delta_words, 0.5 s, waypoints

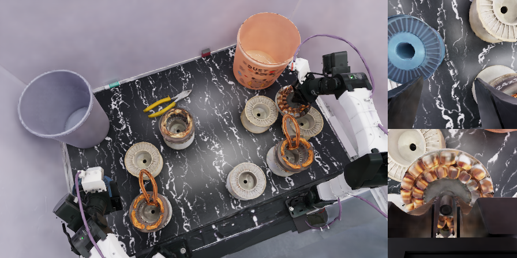R 382 858 406, -45 83 32, 61 2 80, 16. L -287 868 50, -9 76 64, 99 0 14, 70. Camera 1045, 0 95 31, 100 0 0

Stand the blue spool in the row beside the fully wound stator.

R right 0 tipaway 0 close 16 L left 38 down 26 away 26 tipaway 2 ccw 2 open 1
